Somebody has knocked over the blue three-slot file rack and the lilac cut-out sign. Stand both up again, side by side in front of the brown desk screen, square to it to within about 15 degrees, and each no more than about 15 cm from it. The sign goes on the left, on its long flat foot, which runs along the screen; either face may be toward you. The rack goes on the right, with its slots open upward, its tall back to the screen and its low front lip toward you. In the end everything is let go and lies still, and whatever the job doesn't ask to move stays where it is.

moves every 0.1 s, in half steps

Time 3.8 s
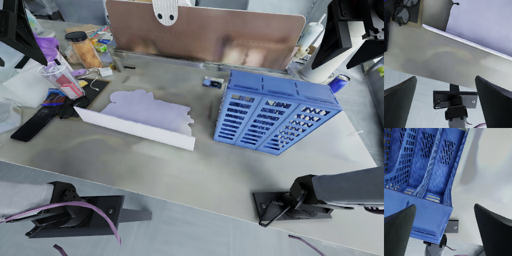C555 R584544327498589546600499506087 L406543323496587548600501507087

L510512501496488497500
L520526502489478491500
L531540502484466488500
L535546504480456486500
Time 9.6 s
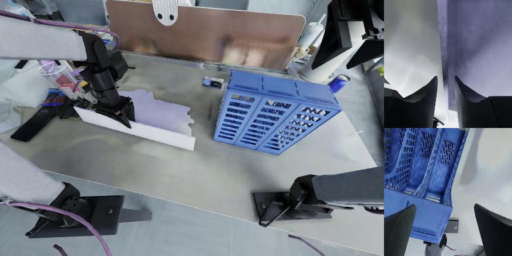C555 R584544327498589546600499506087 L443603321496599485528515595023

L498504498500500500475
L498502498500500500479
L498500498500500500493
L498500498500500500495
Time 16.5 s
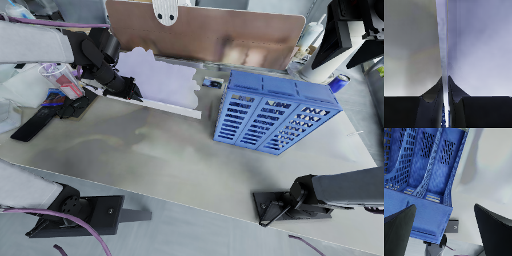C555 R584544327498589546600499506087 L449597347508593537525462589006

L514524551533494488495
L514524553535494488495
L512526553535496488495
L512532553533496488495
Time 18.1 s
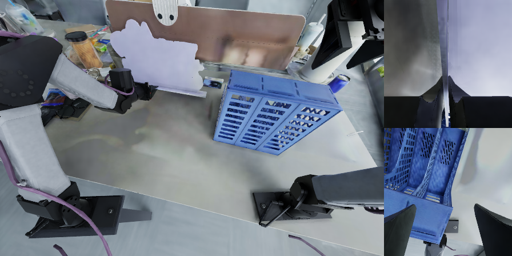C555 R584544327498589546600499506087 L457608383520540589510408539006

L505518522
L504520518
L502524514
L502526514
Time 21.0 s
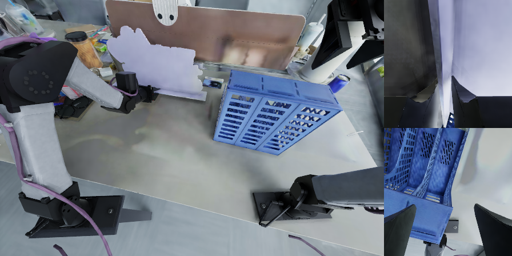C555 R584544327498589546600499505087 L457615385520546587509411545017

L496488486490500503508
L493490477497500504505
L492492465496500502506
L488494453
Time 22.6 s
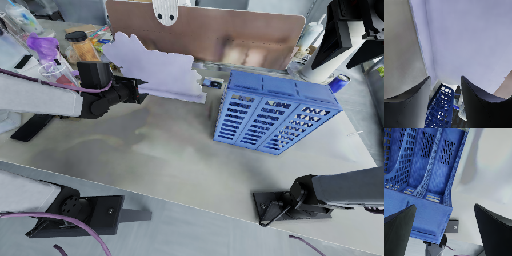C555 R584544327498589546600499505087 L453592361520545587508411544044

L492526469491500505500
L492532469491500505500
L492528471491500505500
L492528471491500505500
L492528471493500505500
L492526471493500505500
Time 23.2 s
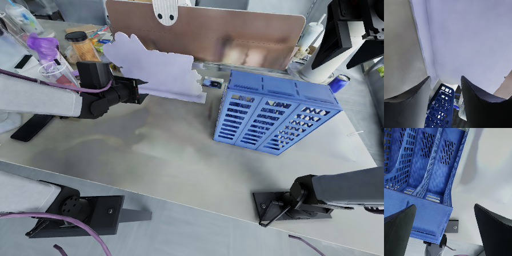C555 R584544327498589546600499505087 L452592361520546587508411545044

L492528471493500505500
L493524473493500505500
L493526473493500505500
L493524473493500505500
L493524473493500505500
L493524473493500505500
L493524473493500505500
L493524473493500505500
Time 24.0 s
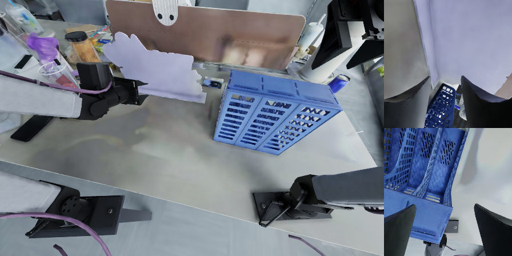C555 R584544327498589546600499505087 L452593360519547586508412546044

L493520479495500505500
L496512486
L497506492
L499504494
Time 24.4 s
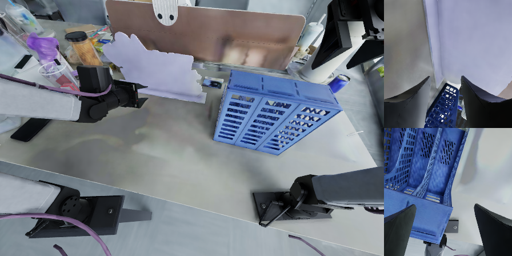C555 R584544327498589546600499505087 L452595358519548586509412548044

L498502496
L498504496
L498504496
L498504496
L498504496
L498504496
L500502496
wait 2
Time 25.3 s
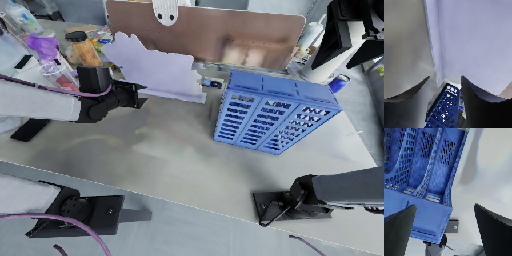C555 R584544327498589546600499505087 L452595358519548586510413547044

hold
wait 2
R482520514494504503500
R463540527487508506500
R461546531485510506500
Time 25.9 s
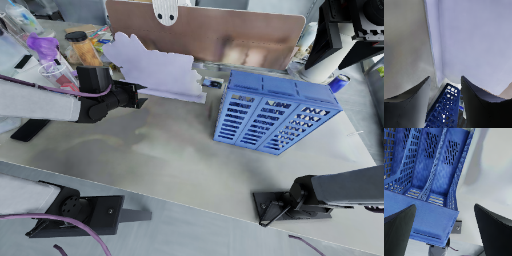C555 R580547329496590544600502505087 L452595357518549585510413548044

R464558537487514506491
R467560540492516503491
R461564541492514503494
R473550525492512503500
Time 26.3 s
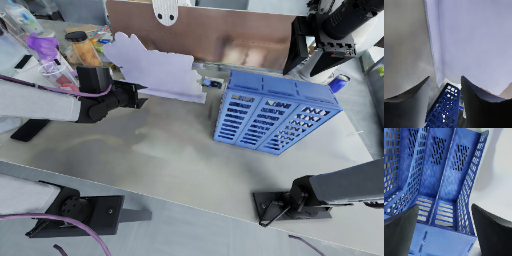C555 R575555335496591541600504501079 L452595357518549585510413548044

R469550524488514503493
R459550529486516504493
R446560539484516504500
R461548529486514502500
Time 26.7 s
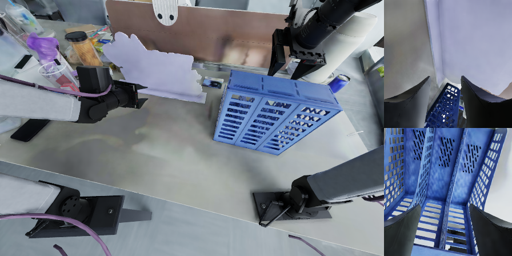C555 R567564340496594533600506495072 L452595357518549585510413548044

R456540521480518502493
R446534521476522501493
R450526522478518503500
R452524516476520501494
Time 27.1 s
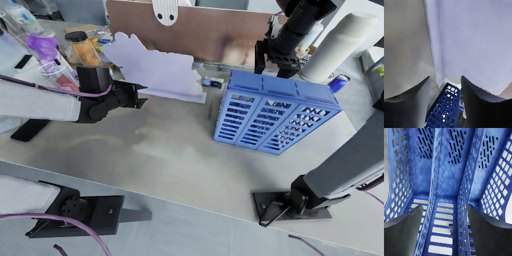C555 R560570342497598521599506488066 L452595357518549585510413548044

R455518507474520499494
R461510509484516498500
R466518506486514498500
R474518501486514498500
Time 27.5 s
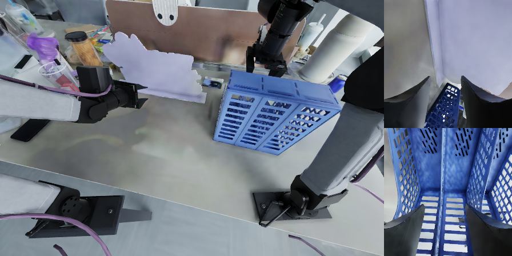C555 R554574343498600507598503479061 L452595357518549585510413548044

R478518501486512498500
R482520500490508497500
R486518500494504499500
R490516497
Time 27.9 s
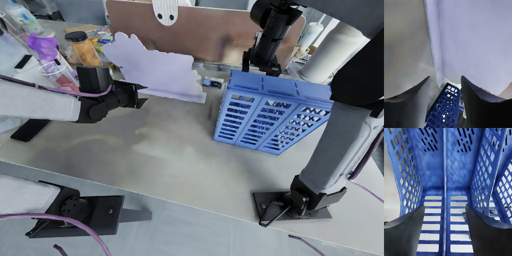C555 R552577342500600501597501475061 L452595357518549585510413548044

R491520495494502499500
R493524493494502499500
R491524495
R491522495
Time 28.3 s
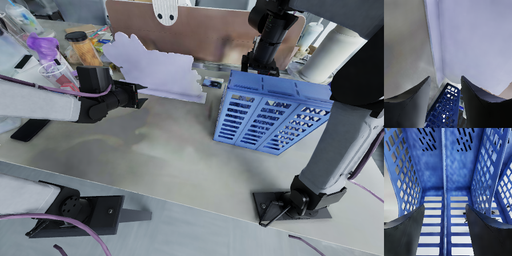C555 R552579342500600499596500473061 L452595357518549585510413548044

R491512495
R494506497
R494504497
R494504499
R494504499
R494504499
R494504499
R494504499
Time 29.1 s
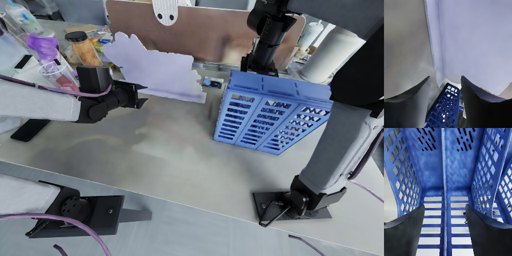C555 R552580341500600498596499473061 L452595357518549585510413548044

R494504499
R496502498
hold
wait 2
R500526498
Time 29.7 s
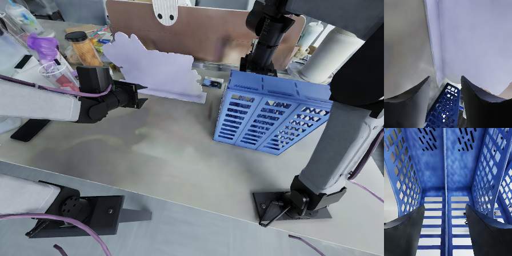C555 R551581342500600499596499474061 L452595357518549585510413548044

R500552498
R501566492
R501560492
R501544494500500500489
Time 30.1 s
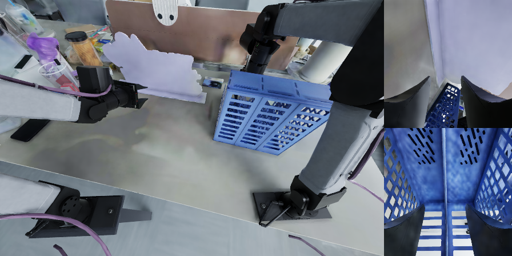C555 R551595341501600496596498474059 L452595357518549585510413548044

R501530494502500500489
R500516498504500500481
R500510496502500500487
R500500500504500500480
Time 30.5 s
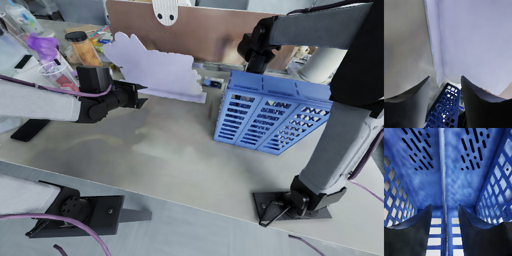C555 R551600341501600496596498474035 L452595357518549585510413548044

R500498502504500502486
R502494500504500500467
R502490500504500500474
R502488500504500502490
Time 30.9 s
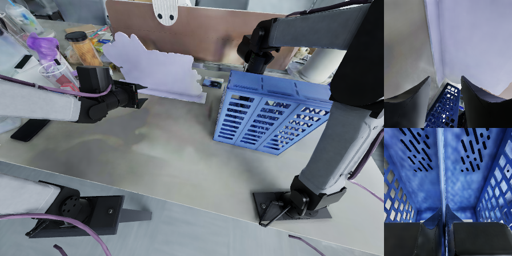C555 R551601341501600496596498474003 L452595357518549585510413548044

R500488502
R500488500
R500488502
R500488502
R500488500
R500470502508500499497
R500452504512500499497
R499436508522500497497
R500420514532500494497
R500404518543500493497
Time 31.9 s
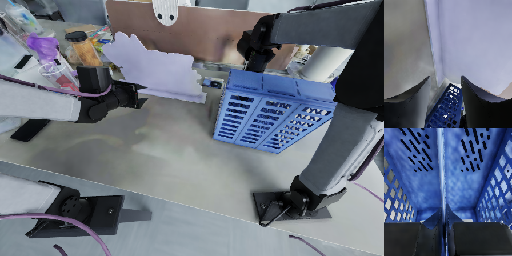C555 R550598341502600500597498474003 L452595357518549585510413548044

R502402518551500490497
R506410517553500488497
R512420513553500486497
R514430514552502484497
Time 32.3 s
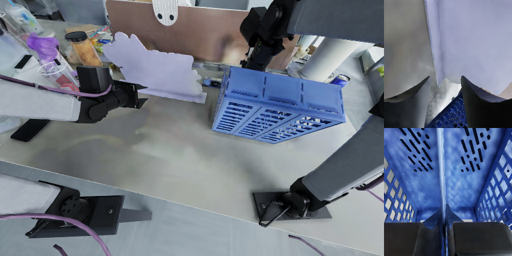C555 R548587344505596529597502476003 L452595357518549585510413548044

R516434516552502484497
R518440518554504481497
R520444520554504481497
R524450511539504485497
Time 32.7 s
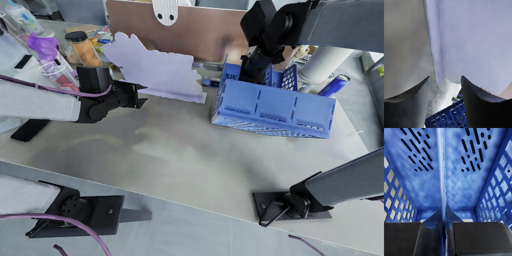C555 R547583347510585551597503477003 L452595357518549585510413548044

R525456505525504487498
R523460505517504490498
R517460508515504494498
R513460508513502494498
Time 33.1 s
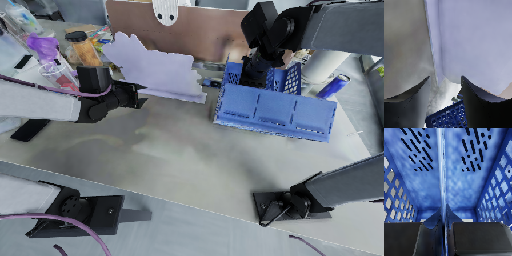C555 R549583347513584553597500476003 L452595357518549585510413548044

R513458508514502496498
R511458509514502496498
R511458509514502496498
R511458509514502496498
R511458509514502496498
R511458509514502496498
R509460507514500496498
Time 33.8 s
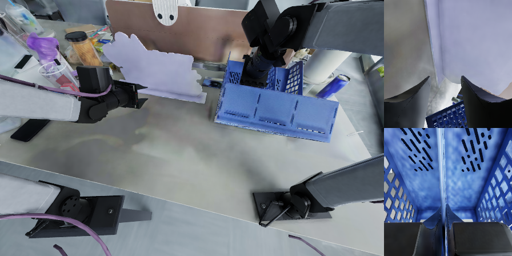C555 R550582347514582555597500475003 L452595357518549585510413548044

R507468507510500499498
R503478506506498499498
R501486506
R501488508
R501488508
R501488506
R501488506
R501488506
R499488508
R501488506
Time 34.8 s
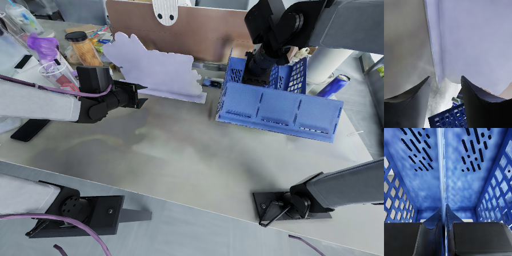C555 R550580347515581557597500475003 L452595357518549585510413548044

R501488506
R499488506
R500482514516500498498
R501474522528500495498
R503474526537498490498
R512484517536498484498
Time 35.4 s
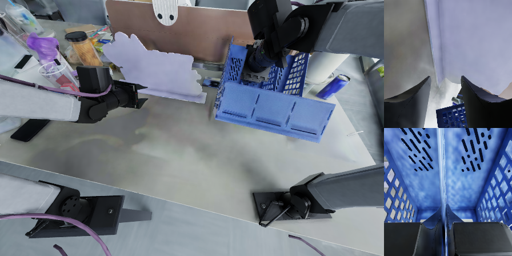C555 R549575352514569571597505477003 L452595357518549585510413548044

R516498516536500482498
R518502516536502480498
R518506514534502480498
R518506512532502478498
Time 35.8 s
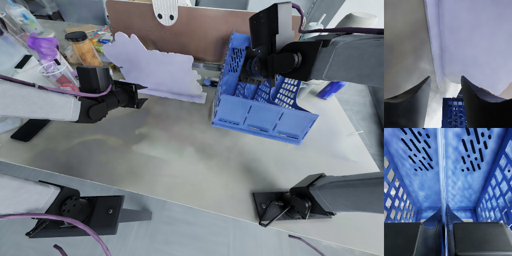C555 R549573356516549585597506478003 L452595357518549585510413548044

R519510510528502479498
R517510510526502481498
R517512510524502481498
R513512508524502481498
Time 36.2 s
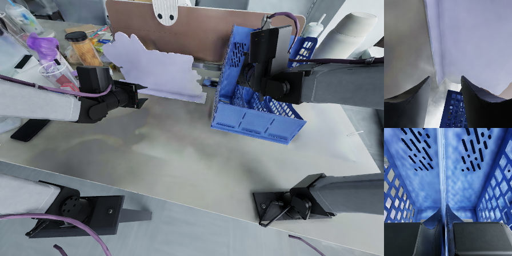C555 R549573359519534592598505479003 L452595357518549585510413548044

R511518507520500481498
R511526507516500482498
R509540509514500482498
R505554511512500480498
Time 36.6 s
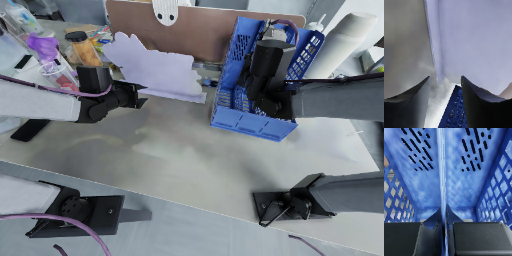C555 R551571362521513597597507478003 L452595357518549585510413548044

R503564510506500481498
R503566506502498480498
R500558504502498484498
R498550504502496486498
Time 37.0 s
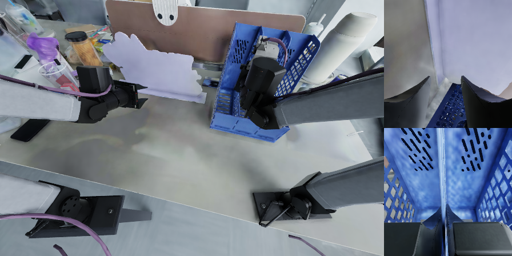C555 R551576363522504597597504477003 L452595357518549585510413548044

R498546502499496488498
R496544500495496489498
R496542500497496490498
R496538502497496492498
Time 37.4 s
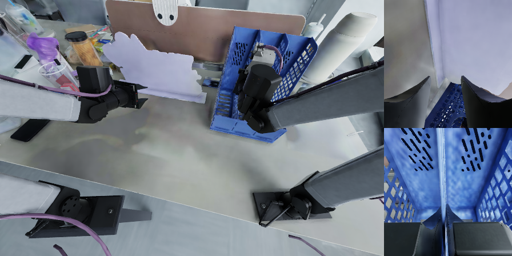C555 R552579364523501597597503477003 L452595357518549585510413548044

R496542500495494491498
R496544498493494491498
R496538498493494493498
R494534499493494495498
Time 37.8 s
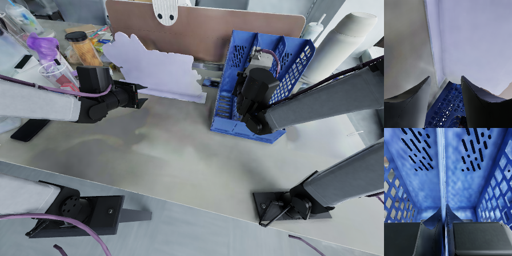C555 R552581364523501597597501477003 L452595357518549585510413548044

R494530499496494497498
R494530499496494497498
R494530499496494497498
R494530499494494497498
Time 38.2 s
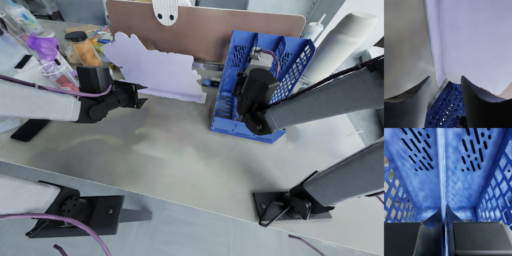C555 R552581364523501597597501477003 L452595357518549585510413548044

R494530499494494497498
R494530499494494497498
R494530499494494497498
R494530499494494497498
R494530499494494497498
R494526499496494498498
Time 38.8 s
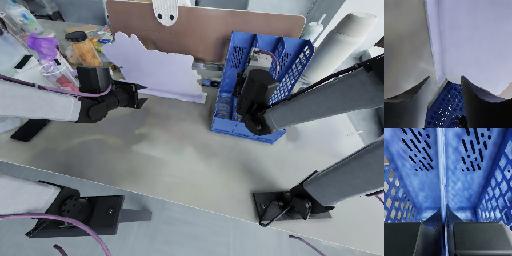C555 R552582364523501597597500477003 L452595357518549585510413548044

R496524498496496498498
R498522498
R498518498
R498516498
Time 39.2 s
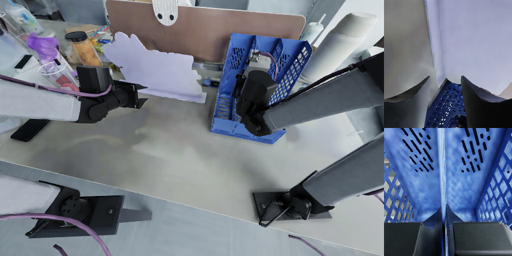C555 R551583364522501598598500478003 L452595357518549585510413548044

R500516498
R500516498
R498516498
R500516498
R500516498
R500516498
R500516498
R500516498
R500514498
R500512498
R500512498
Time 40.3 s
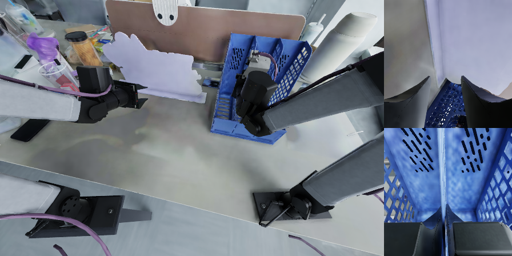C555 R551583364522501598598500478003 L452595357518549585510413548044

R500512498
R500512498
R500512498
R500512498
R500512498
R500512498
R500512498
R500512498
R500510498496498498540
R500510498496498498540
R500504502498500500530
R500490504
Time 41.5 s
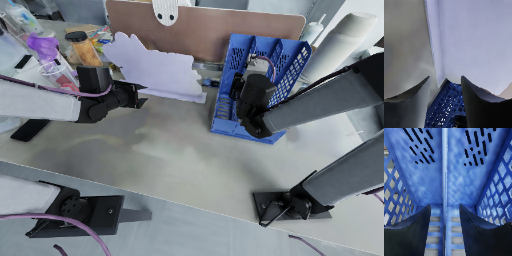C555 R551586363520504598598498481043 L452595357518549585510413548044

R502488504
R502486504
R502486504
R502486504
R499480488
R495474472
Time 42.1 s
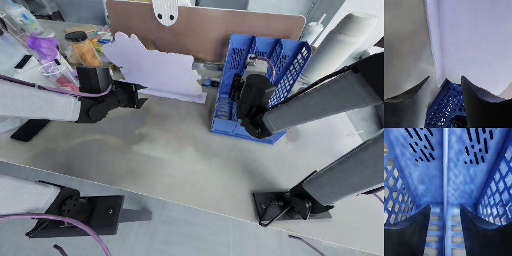C555 R551587363519505598598497481044 L452595357518549585510413548044

R490458451500504504500
R488440437499504506500
R490422435497506510500
R492416436496508515500
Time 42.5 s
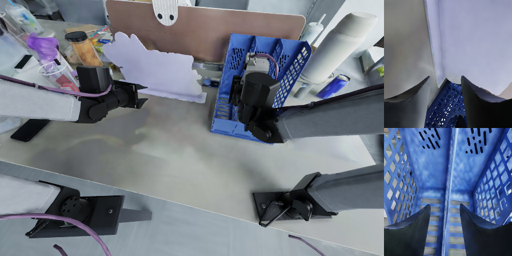C555 R548584351518516597598491484044 L452595357518549585510413548044

R492416447494510517500
R488404463499510522500
R487398475503510524500
R487404479505510524500
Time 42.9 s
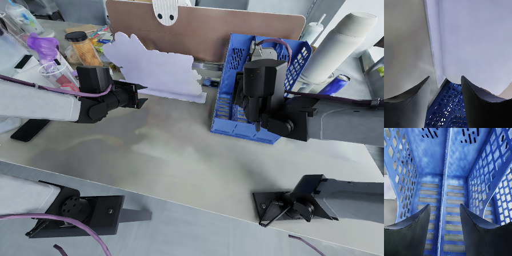C555 R547579344519527594598490483044 L452595357518549585510413548044

R488414485507508521500
R491422489506508519500
R493434495510508517500
R494442501514506514500
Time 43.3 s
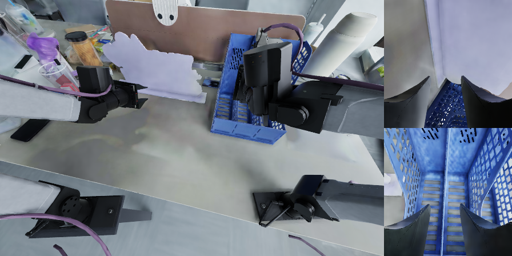C555 R546573341519533593598494482044 L452595357518549585510413548044

R496450502514506512500
R500452502511504509500
R500452502511504509500
R498450504513504508500
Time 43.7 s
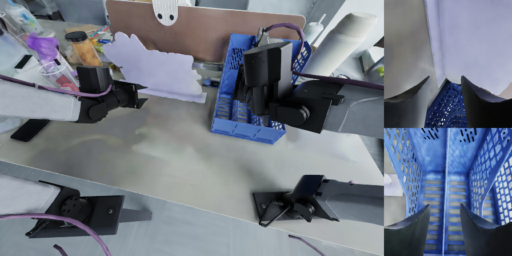C555 R546573341519533592598495481044 L452595357518549585510413548044

R498450504513504508500
R498452504513504507500
R498452504513504507500
R498452504513504508500
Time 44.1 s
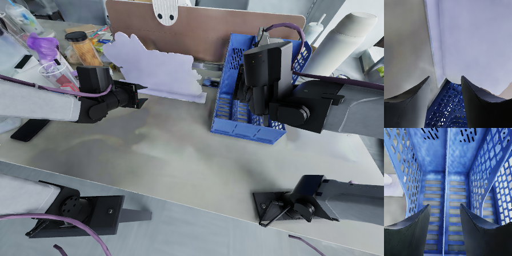C555 R546573341519533592598495481044 L452595357518549585510413548044

R498452504513504507500
R498452504513504507500
R498452504513504507500
R500500500500500500500
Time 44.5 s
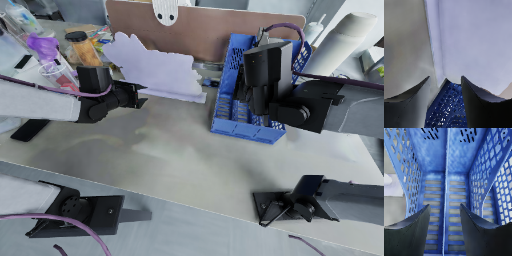C555 R546573341519533592598495481044 L452595357518549585510413548044

hold
hold
hold
hold
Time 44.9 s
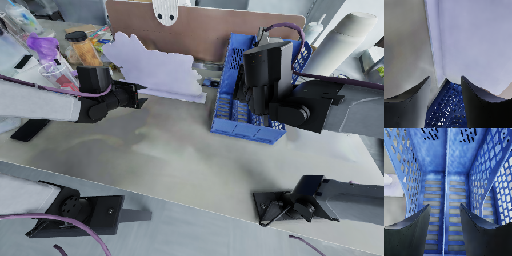C555 R546573341519533592598495481044 L452595357518549585510413548044

done
